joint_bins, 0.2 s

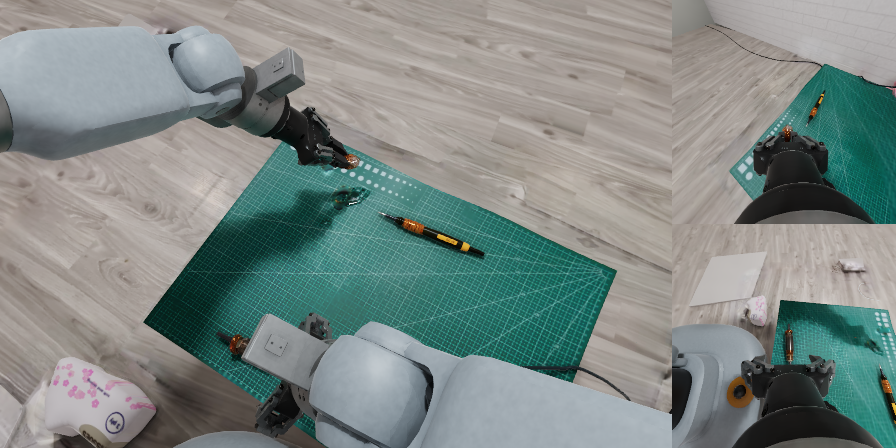R joints -137 -76 79 110 93 -27 -3, 347 99 118, 0 40 -92, 100 -1 0, 101. L joints 148 65 -63 -53 -98 4 37, 694 154 86, 31 -51 -80, -85 -52 0, 14. Camera 306 -11 762, 37 18 -91, 41 -91 -1

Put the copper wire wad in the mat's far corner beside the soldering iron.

132 132 122 136 127 133 130 255 124 129 124 112 121 132 110 0
